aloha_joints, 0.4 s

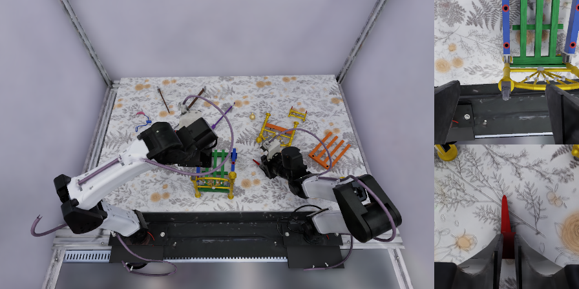R joints 22 77 15 28 -14 -9, 269 -155 26, 65 53 -54, 63 -78 -1, 12. L joints -60 80 90 -80 -26 -50, 182 104 250, 55 -4 -84, -8 -100 0, 84. Camera -180 10 949, 51 2 -86, 0 -100 -2
[-1.048, 1.398, 1.579, -1.398, -0.461, -0.877, 0.99, 0.385, 1.336, 0.254, 0.483, -0.247, -0.155, 0.14]

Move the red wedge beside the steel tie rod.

[-1.048, 1.398, 1.578, -1.398, -0.461, -0.877, 1.00, 0.449, 1.340, 0.683, -0.006, -0.347, -0.251, 0.00]
